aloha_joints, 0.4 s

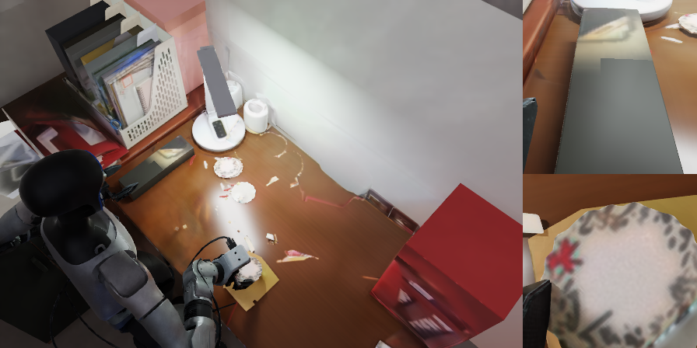R joints -5 -65 40 -37 85 3 -63, 242 -211 44, 68 -19 -71, -28 -96 -1, 65. L joints 47 27 2 -24 -25 -24 -4, 183 228 82, 99 -3 -14, -2 -100 1, 81. Camera -19 -541 1154, 38 39 -84, 71 -70 0
[0.829, 0.478, 0.043, -0.419, -0.432, -0.415, -0.067, 0.99, -0.090, -1.138, 0.695, -0.637, 1.484, 0.054, -1.092, 0.80]

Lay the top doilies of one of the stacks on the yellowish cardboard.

[0.829, 0.478, 0.043, -0.419, -0.432, -0.415, -0.067, 1.00, -0.080, -1.061, 0.740, -0.535, 1.395, 0.041, -1.039, 0.30]
